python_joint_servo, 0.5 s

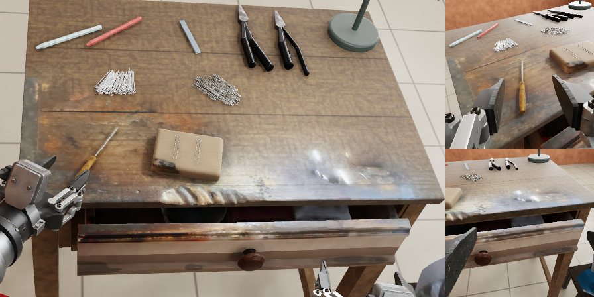R joints -67 46 21 130 53 -31 28, 540 -206 96, 94 15 -30, 15 -99 -1, 100. L joints 55 -46 -12 -122 -55 30 -28, 584 208 83, 94 -16 -31, -16 -99 1, 47. Camera 3 3 862, 66 1 -75, 20 -97 17
right.servo_j([-1.171, 0.795, 0.370, 2.269, 0.928, -0.535, 0.493])
right.gripper.move(0.100)
left.servo_j([0.968, -0.794, -0.210, -2.127, -0.957, 0.519, -0.489])
left.gripper.move(0.047)

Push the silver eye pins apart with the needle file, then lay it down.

left.servo_j([0.800, -0.780, -0.065, -1.961, -0.996, 0.496, -0.452])
left.gripper.move(0.033)
